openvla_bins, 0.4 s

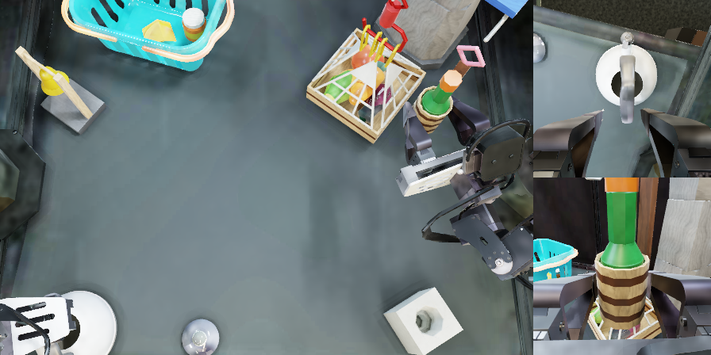R 211 -88 664, -31 -88 35, 95 -30 9, 40. L -292 192 656, 0 29 96, -97 22 -6, 39. Camera 848, 0 -29 -96

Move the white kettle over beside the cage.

128 128 128 128 128 128 0 124 133 138 130 128 129 167
